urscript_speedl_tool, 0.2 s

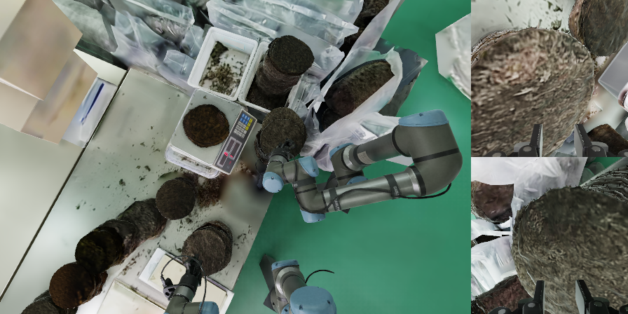R 220 1166 264, 29 73 62, -72 60 -36, 33. L -164 1226 -248, 16 83 53, -28 -48 83, 33. Camera 1415, 0 99 17, 100 0 0

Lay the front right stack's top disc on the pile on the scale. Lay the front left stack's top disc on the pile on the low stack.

speedl(in_tool([0.139, 0.080, -0.100, 0.72, -0.74, -0.81]), a=5) # right
rq_move(161) # right
speedl(in_tool([0.133, -0.075, -0.102, -0.76, -0.75, 0.81]), a=5) # left
rq_move(160) # left
